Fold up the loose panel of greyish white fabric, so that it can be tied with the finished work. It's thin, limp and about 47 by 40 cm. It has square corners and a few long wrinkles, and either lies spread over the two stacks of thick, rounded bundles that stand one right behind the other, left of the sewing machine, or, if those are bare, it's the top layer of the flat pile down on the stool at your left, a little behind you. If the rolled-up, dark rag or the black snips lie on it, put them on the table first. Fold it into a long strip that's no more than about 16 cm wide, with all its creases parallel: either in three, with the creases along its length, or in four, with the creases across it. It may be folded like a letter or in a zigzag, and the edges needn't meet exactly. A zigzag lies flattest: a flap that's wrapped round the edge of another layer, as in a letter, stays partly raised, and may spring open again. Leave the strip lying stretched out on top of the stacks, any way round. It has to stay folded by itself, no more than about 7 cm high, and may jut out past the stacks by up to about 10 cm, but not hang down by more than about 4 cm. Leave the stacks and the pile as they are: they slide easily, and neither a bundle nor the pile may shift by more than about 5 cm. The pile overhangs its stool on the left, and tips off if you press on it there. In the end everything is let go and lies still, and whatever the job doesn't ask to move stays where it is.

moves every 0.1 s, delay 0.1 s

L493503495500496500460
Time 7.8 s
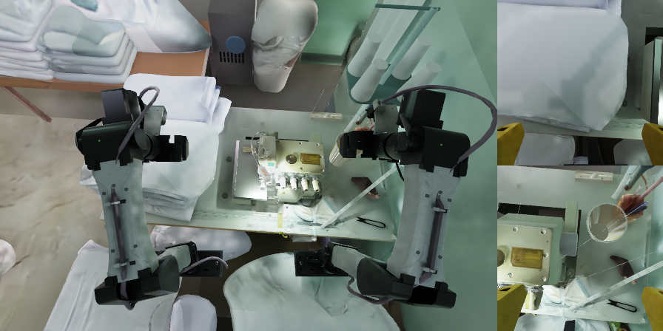C566 R578641328499587549600500501094 L446642329503590544600499497094

L487506490500492500460
L469511477500481500468
L455513467502472500486
L444517457502465500493
L440520454501461500500
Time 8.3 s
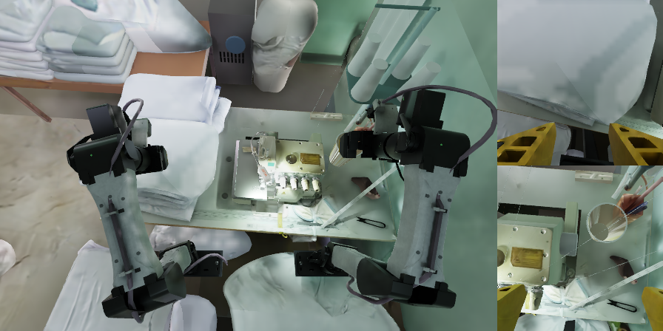C566 R578641328499587549600500501094 L435648320495591541598497518041

L439522452500460500500
L438523452500460501500
L438524451499460501500
L439524450499460500500
L443527450499461500500
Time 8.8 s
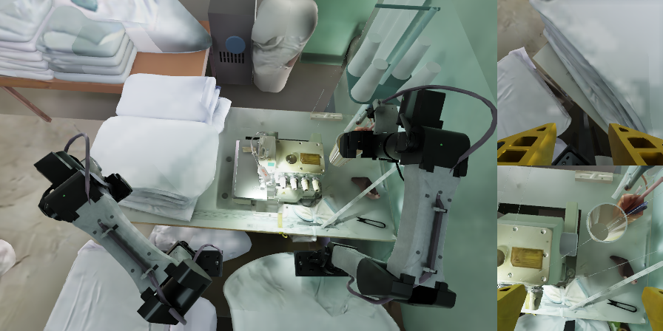C566 R578641328499587549600500501094 L407659300474591531572497569040

L445532450498461499500
L460542448498470499500
L471550446499477499500
L483556446499484499500
L488557449499488500500
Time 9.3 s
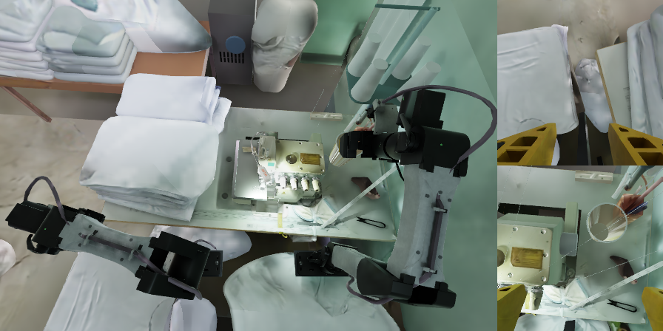C566 R578641328499587549600500501094 L387677278463592514532498595040

L492553456500492500500
L494549462500495499500
L495539471501497499500
L496532477501498499500
L497520486
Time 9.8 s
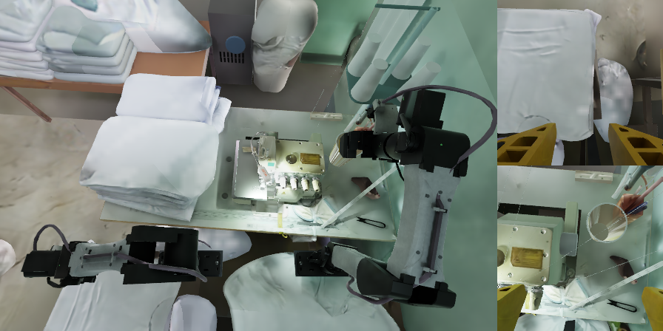C566 R578641328499587549600500501094 L383698259462592506516500599040

L497513492
L497505497
L498502500
L498500501
L498500501
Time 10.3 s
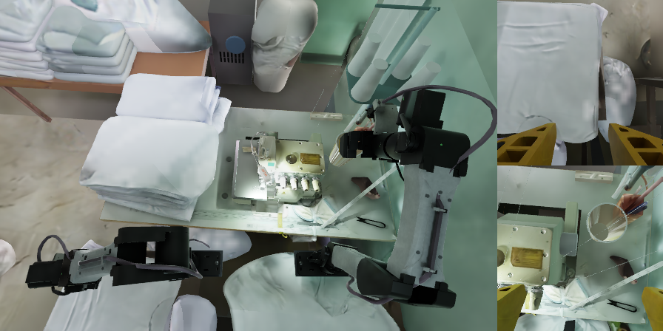C566 R578641328499587549600500501094 L383703255463593506515500599040

L497499501
L497499501
L498499501
hold
hold
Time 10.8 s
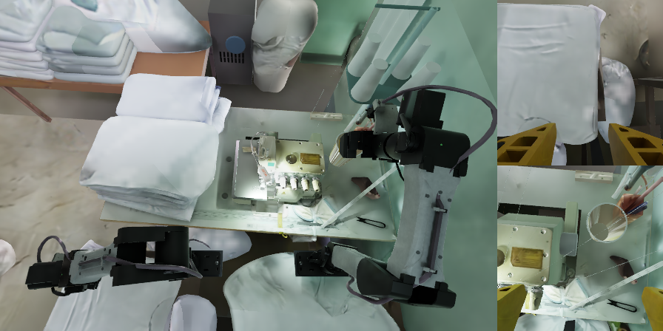C566 R578641328499587549600500501094 L382703255462592507516499599040

hold
hold
L502508501500499499500
L505516502500499497500
L515538506499499492500
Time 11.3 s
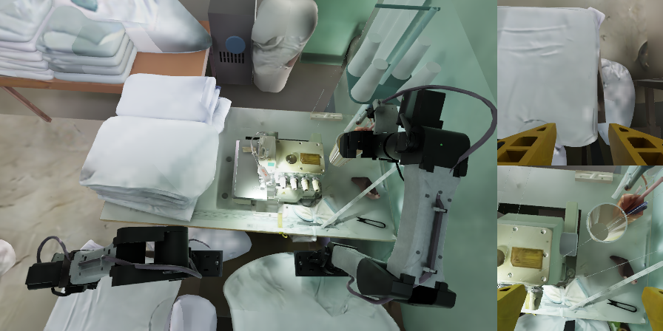C566 R578641328499587549600500501094 L382704256461592508517499599040

L522555509498500489500
L529570511497500485500
L532576511496499483500
L533577510496499483500
L534577509495499483500
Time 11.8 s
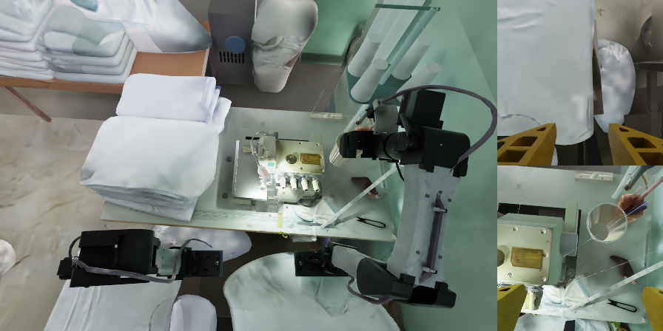C566 R578641328499587549600500501094 L389729260475596509519496598040

L534575508495499483500
L534574508494499483500
L531566507494498485500
L522559506494498488500
L509546505495498493500
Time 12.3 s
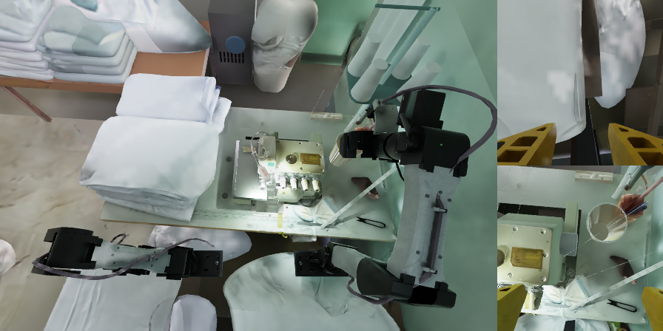C566 R578641328499587549600500501094 L405762264500600506520494598040

L504538504495498495500
L502525502496499496500
L499517501496499498500
L496509500496499500500
L496505500496500501500
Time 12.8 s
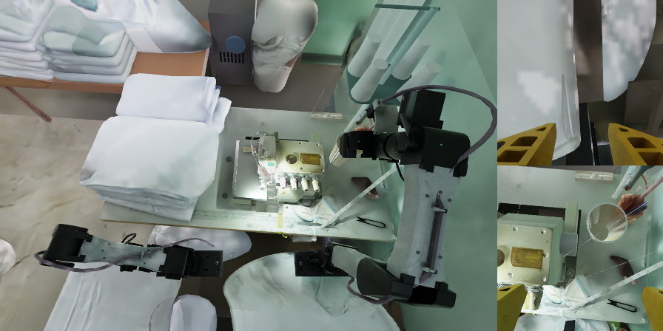C566 R578641328499587549600500501094 L408775266508600504518494598040

L496502499497500501500
L495501499497500501500
L496501498497500501500
L495501499497500501500
L497501499497500501500
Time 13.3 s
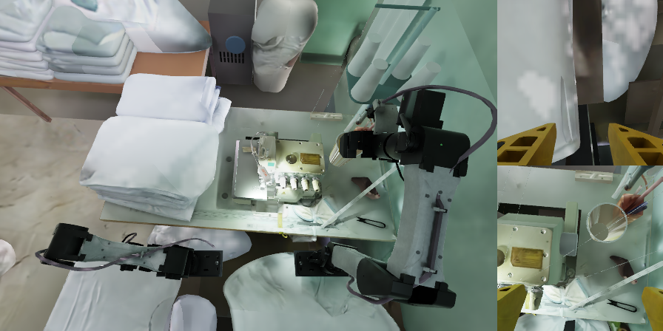C566 R578641328499587549600500501094 L408775266508600504518495598040

L498501499
hold
hold
hold
hold
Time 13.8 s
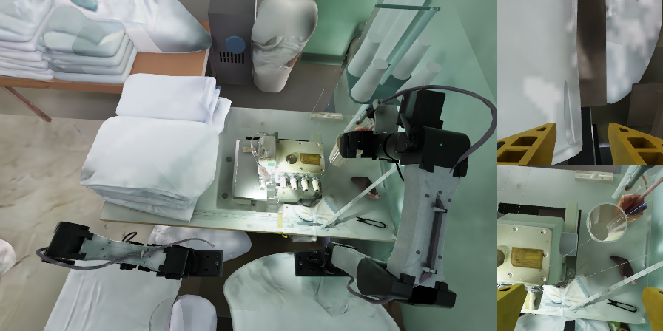C566 R578641328499587549600500501094 L407776266507600501518498598040

hold
L500506500
L500511500
L500517500
L499519500
L499516500
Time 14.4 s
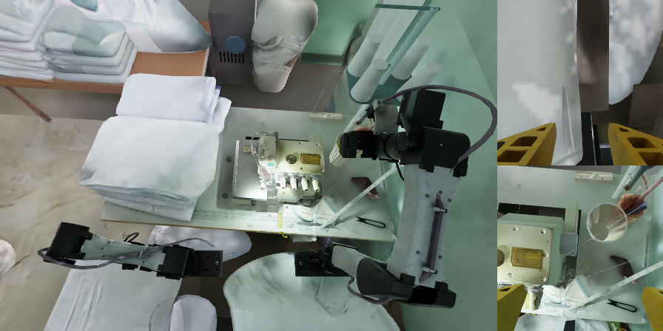C566 R578641328499587549600500501094 L408780266507600501518498598040

L500511500
L499505500
L498502500
hold
hold
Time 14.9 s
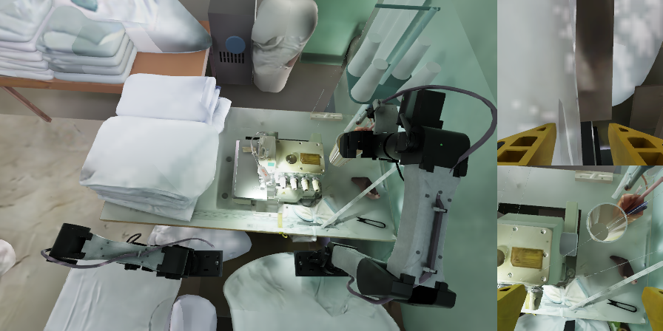C566 R578641328499587549600500501094 L408784266508600501518498598040

hold
L500500500500500500460
L500500500500500500460
L500500500500500500486
L500500500500500500493
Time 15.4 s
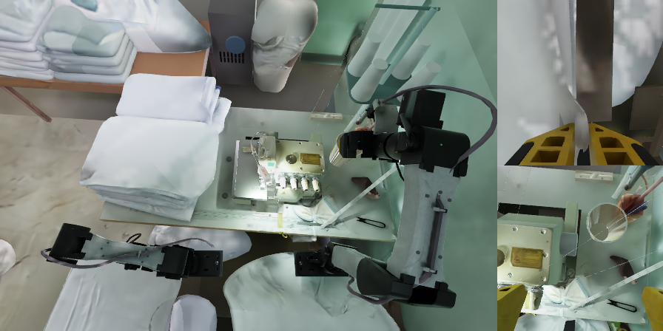C566 R578641328499587549600500501094 L407784266507600501518498598008

L500500500500500500493
L500500500500500500493
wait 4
L500493499
L500487498500499501493
L498467495501499503493
L495449493501498504493
L492434490501498506493
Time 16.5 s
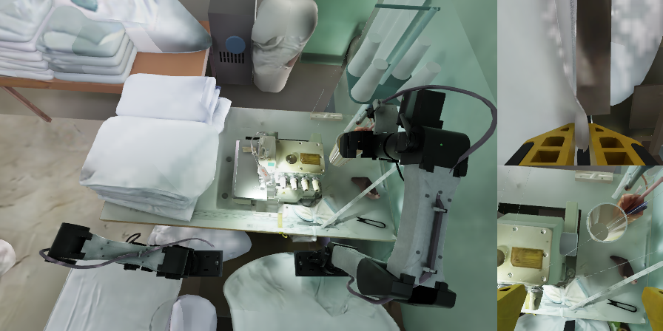C566 R578641328499587549600500501094 L408779265507600501518498598008

L491429489501498507493
L493427490501498507493
L494428492501499506493
L493429495501499506493
L493428497501498506493
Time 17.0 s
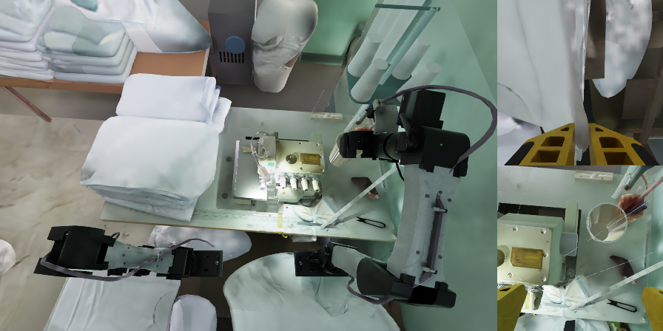C566 R578641328499587549600500501094 L408749262504600502514498599008

L493434498501498506493
L489439499501498507493
L484449499501497507493
L485456499501497507493
L488469499501497506493
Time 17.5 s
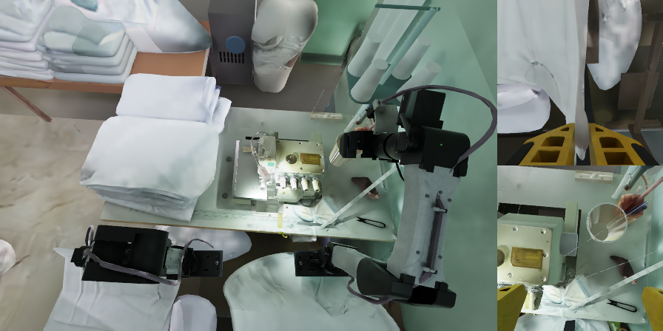C566 R578641328499587549600500501094 L409724262503600502513498599008

L490477499501497505493
L492485499501498504493
L492490499501498504493
L493492499501498504493
L493492499501498504493
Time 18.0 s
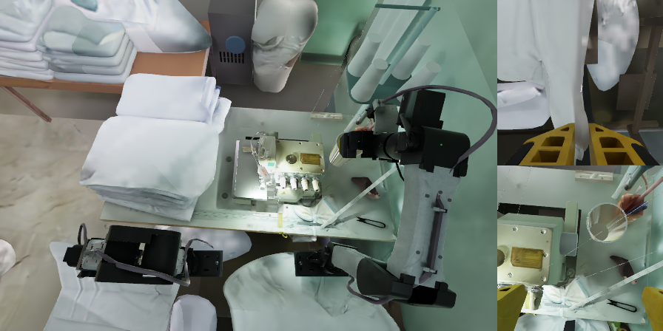C566 R578641328499587549600500501094 L408719262501600502513498599008

L493492499501498503493
L493492499501498503493
L494494499501498503493
L496496499
L498498500
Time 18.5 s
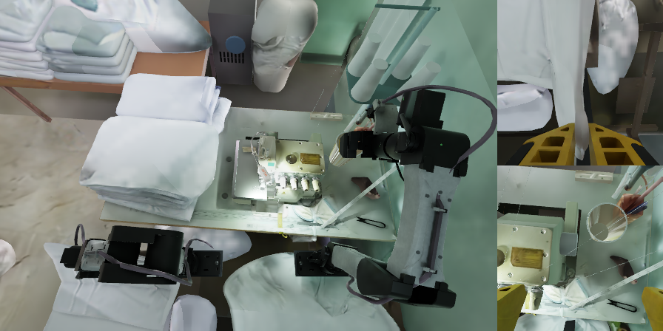C566 R578641328499587549600500501094 L406717261498600502511498599008

hold
hold
hold
hold
hold
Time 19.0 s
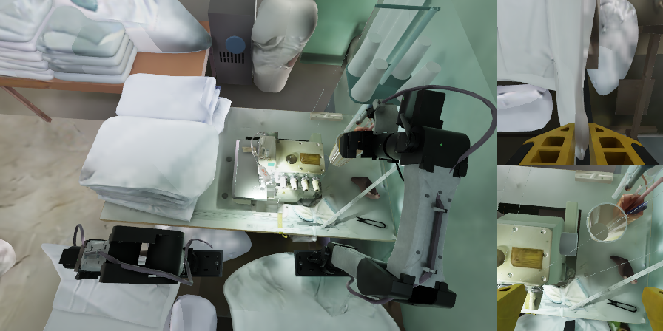C566 R578641328499587549600500501094 L406717261498600502511498599008

L495497504
L489494509
L477487520500501500493
L471482530500502499493
L479470541501502499493
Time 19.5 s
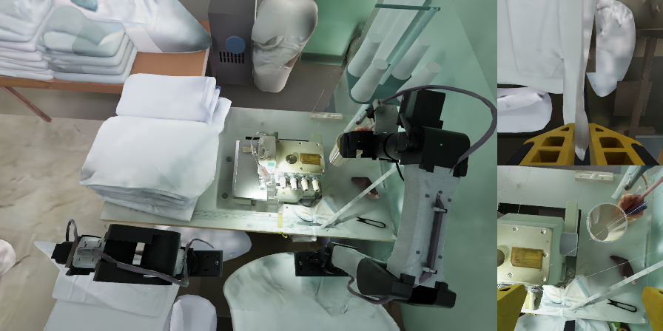C566 R578641328499587549600500501094 L401713264497600502511498599008

L490461546502501499493
L504454551503499500493
L510449554505498501493
L525449552507497501493
L534452550508497501493
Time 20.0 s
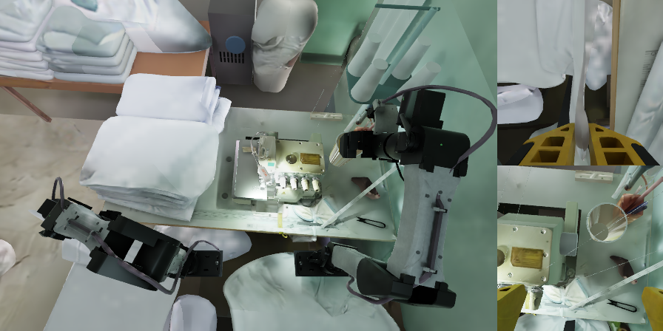C566 R578641328499587549600500501094 L399697281501600503516497599008

L547458546509497500493
L553461545510497500493
L558468546510496498493
L559474549510496497493
L560483553510495496493
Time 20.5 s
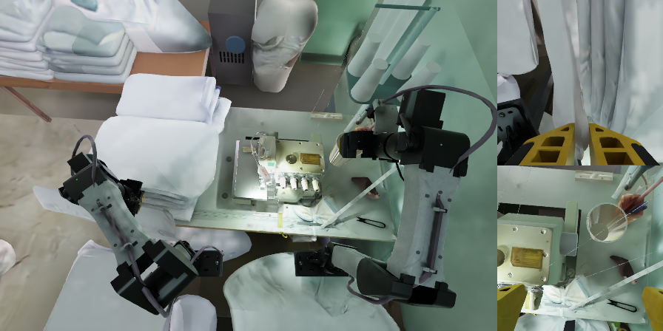C566 R578641328499587549600500501094 L421677302499599514522487597008

L561489554510495495493
L554494559509494494493
L547498563508494494493
L536507570506495493493
L530513573505496494493
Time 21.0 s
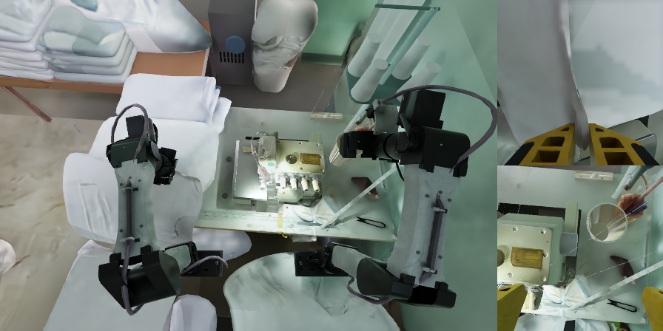C566 R578641328499587549600500501094 L442672327503596528522472593008

L526515575505498494493
L526515575505499494493
L522514573506500495493
L519515571507500495493
L516516569508501495493
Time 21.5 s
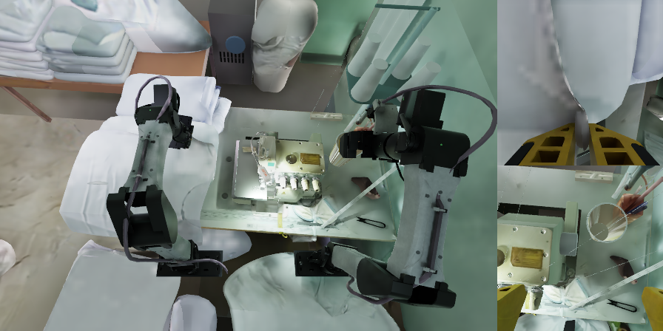C566 R578641328499587549600500501094 L450677359507592538518461590008

L514517567508502495493
L514518567508502495493
L515519566508503496493
L516518562508503496493
L516518557507503496493
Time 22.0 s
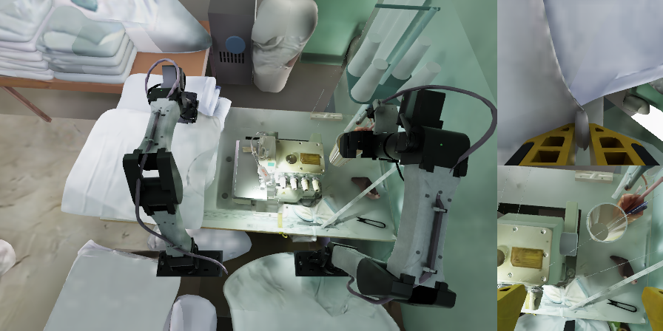C566 R578641328499587549600500501094 L452681389511585552515447583008

L515516547506503496493
L514516540505503497493
L514514527503503498493
L513513519501503498493
L513512510500503498493
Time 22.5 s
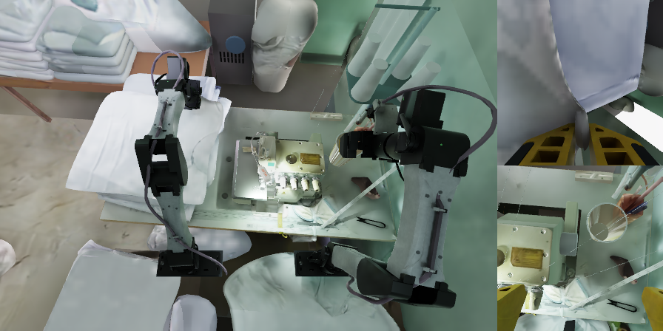C566 R578641328499587549600500501094 L453684406513579559514439578008

L512511506499503499493
L511512503499503499493
L511512502499503499493
L511514501498503499493
L511514501498502499493
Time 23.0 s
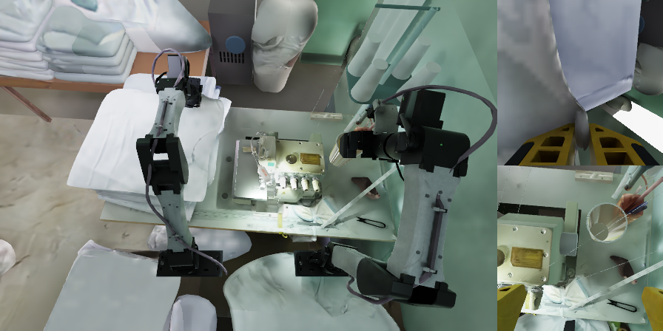C566 R578641328499587549600500501094 L454684408514578561514438577008

L509514501498502499493
L506510500
L502506499
L500503499
L499503499
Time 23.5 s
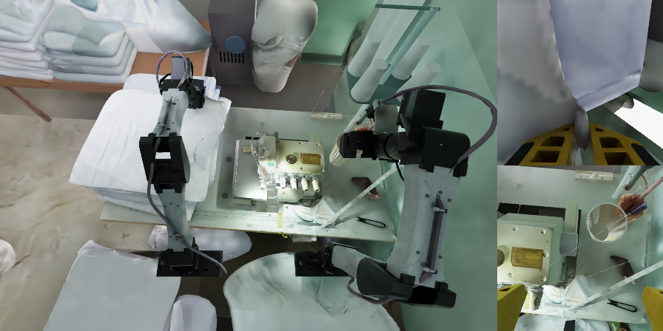C566 R578641328499587549600500501094 L456686408516579560515438577008

L499503498
L500503498
L499503498
L500503498
L500502499
hold
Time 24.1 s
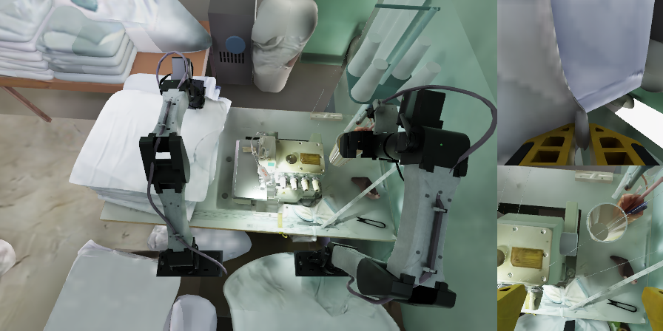C566 R578641328499587549600500501094 L456687408516579559515439578008

hold
hold
L500493498501500501493
L500486496502500501493
L500466491506499502493
L500444486510499503493
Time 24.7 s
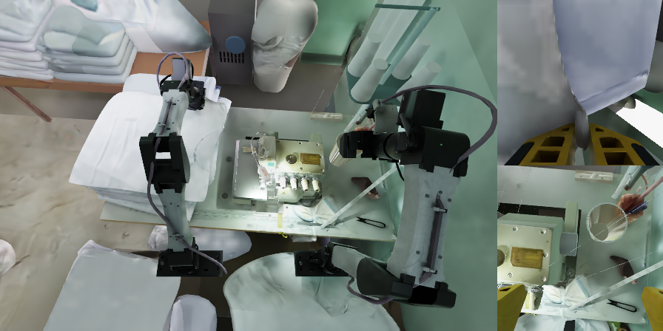C566 R578641328499587549600500501094 L456688407516580558515440579008

L500417482515498504493
L499399481519497504493
L497398478519497504493
L495406475517496503493
L494416473515496502493
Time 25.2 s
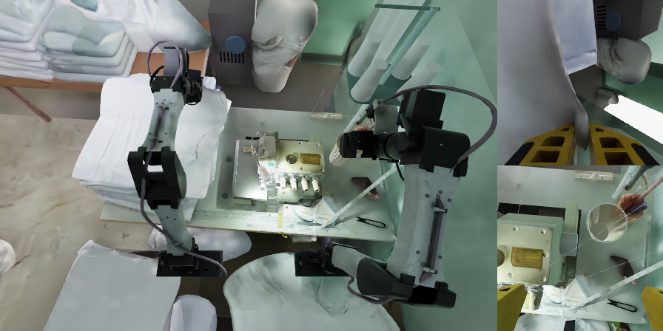C566 R578641328499587549600500501094 L458662400515570570515428568008

L494420472514496502493
L494425473514496502493
L494426476514496502493
L494431479514497501493
L494434482513497501493
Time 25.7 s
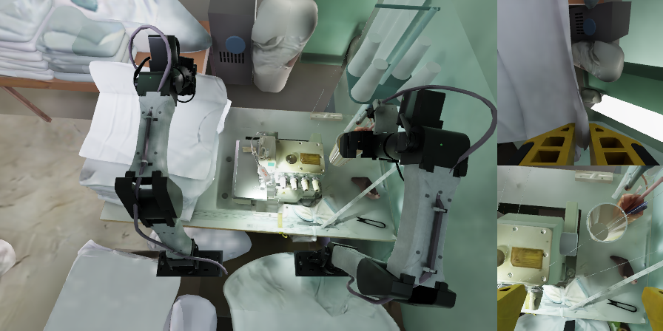C566 R578641328499587549600500501094 L457639392513560579514420559008

L494444485511497501493
L494452487510497501493
L494461489509497501493
L494466490508497502493
L494468491508497502493
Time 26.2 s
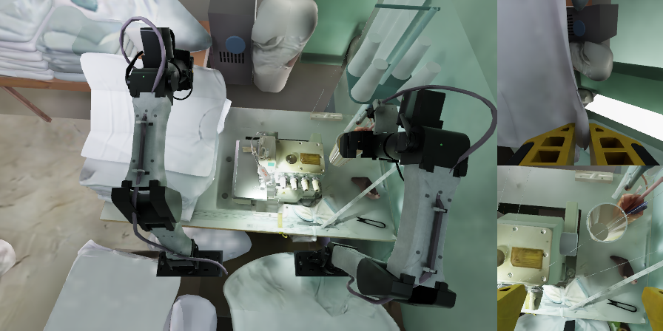C566 R578641328499587549600500501094 L457631389513556582513417555008

L494469491507497502493
L494469491507498502493
L494469492507498502493
L495472492507498501493
L496481494505498501493
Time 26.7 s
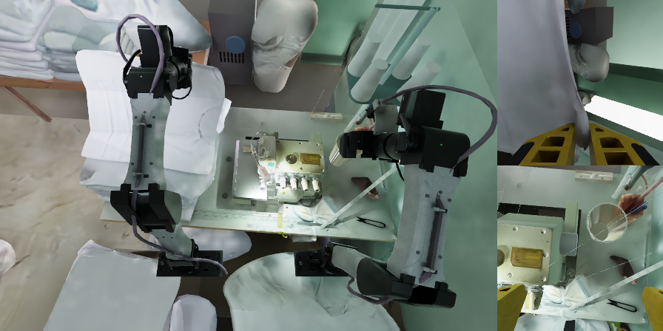C566 R578641328499587549600500501094 L457626388511553584513416552008

L497492498
L498501502
L499505503
L500505503
L501505503
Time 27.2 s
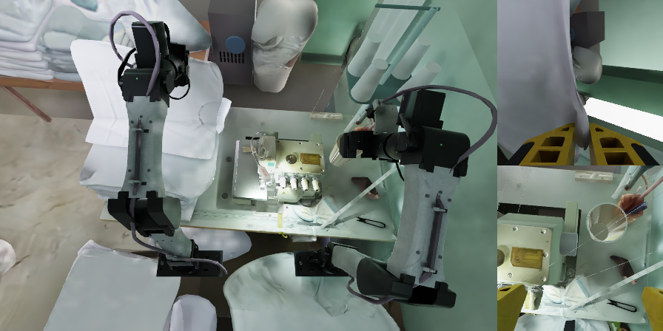C566 R578641328499587549600500501094 L456622386510550586513414549008

L500505503
L500505503
L500505503
L501505503
L500505502
L500505502
L500503501
L500503501
L500502500
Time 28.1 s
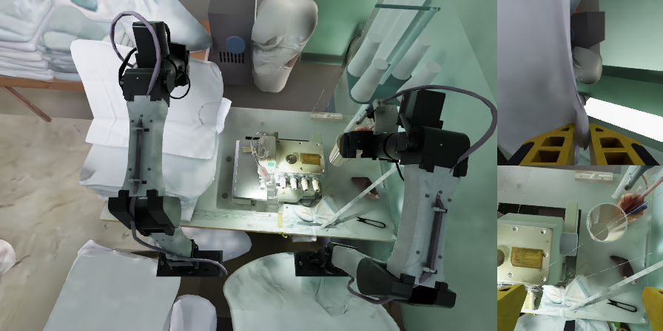C566 R578641328499587549600500501094 L456622387510550586513414549008

hold
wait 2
L500501492
L499501485498500500493
L497501463497500500493
L496496443497500500493
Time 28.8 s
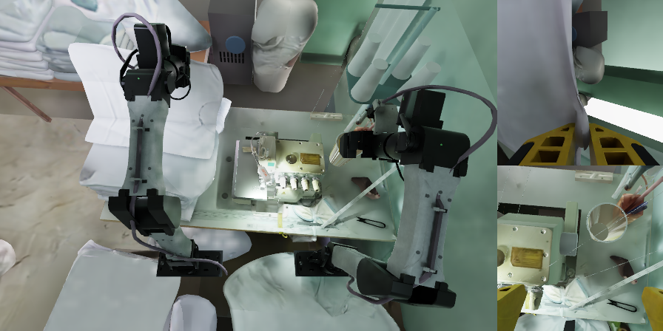C566 R578641328499587549600500501094 L456625386510552585513415551008

L493490426498499501493
L491487420499499501493
L490492419498499501493
L491498421497500501493
L492501423496500501493
